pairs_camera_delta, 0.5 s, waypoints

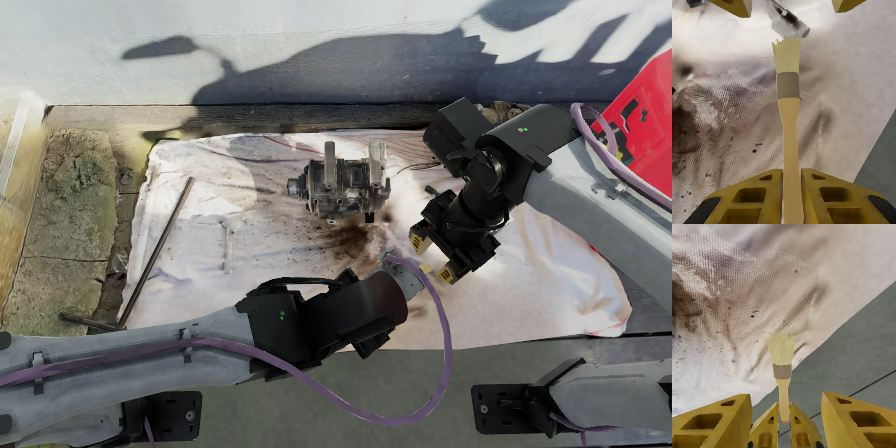R 138 50 591, -23 55 81, 61 73 -31, 35. L 70 109 606, 53 -6 85, 59 74 -32, 9. Camera 710, 0 -40 -92

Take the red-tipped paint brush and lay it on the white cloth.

R: position x=-17 y=+27 z=+35 rotation rx=-0.6 ry=-0.4 rz=-0.2 grip=+1 | L: position x=+3 y=-1 z=-1 rotation rx=+0.2 ry=+0.6 rz=-0.3 grip=-9
